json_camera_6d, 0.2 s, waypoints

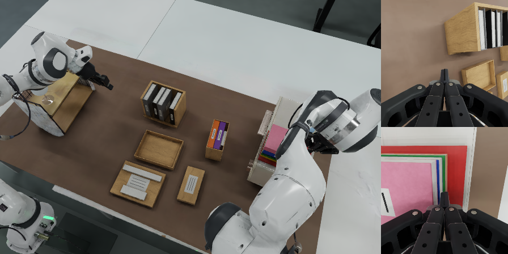R 429 85 994, -16 45 88, 89 45 -7, 0. L -363 -180 1246, 54 41 73, 75 15 -64, 1. Camera 1189, 0 -50 -87
{"right": {"position": [0.429, 0.085, 0.994], "rotation": [0.425, -0.775, 0.468, 0.891, 0.448, -0.066], "gripper": 0.000}, "left": {"position": [-0.363, -0.180, 1.246], "rotation": [0.378, -0.898, 0.225, 0.750, 0.154, -0.644], "gripper": 0.001}}

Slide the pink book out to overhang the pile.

{"right": {"position": [0.408, 0.079, 0.994], "rotation": [0.424, -0.787, 0.449, 0.893, 0.447, -0.059], "gripper": 0.000}, "left": {"position": [-0.363, -0.180, 1.246], "rotation": [0.376, -0.900, 0.220, 0.748, 0.154, -0.646], "gripper": 0.001}}
